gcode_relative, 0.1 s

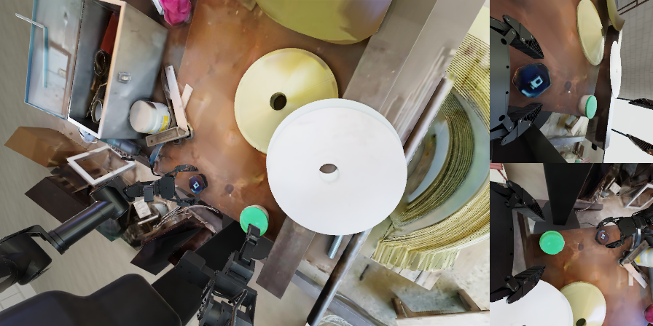R 103 -62 166, 0 31 -95, 100 1 0, 105. L 71 207 13, 43 -66 -62, -84 -55 0, 105. Camera 468 -117 707, -30 28 -91, 48 -79 -40

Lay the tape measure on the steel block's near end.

T1 G91 G1 X0.0 Y0.0 Z0.0 A0.0 B0.0 C0.0 S105.2
T2 G91 G1 X0.1 Y0.0 Z-0.4 A0.0 B0.0 C0.0 S65.2
